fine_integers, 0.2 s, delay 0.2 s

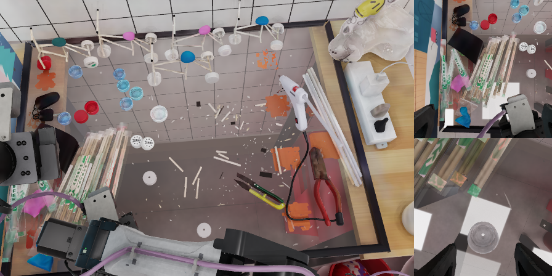R 191 199 39, 31 9 -95, 34 -94 2, 48. L 277 282 308, 47 2 -88, 2 -100 -1, 90. Camera 56 28 853, 38 -3 -93, -8 -100 0
19109,19870,3859,-30223,-5271,-4977,4832,27741,28196,30794,-30371,-325,-7511,8960

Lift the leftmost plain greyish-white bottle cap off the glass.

19045,20043,1997,-30115,-5351,-5080,4278,27736,28193,30793,-30372,-325,-7509,8960
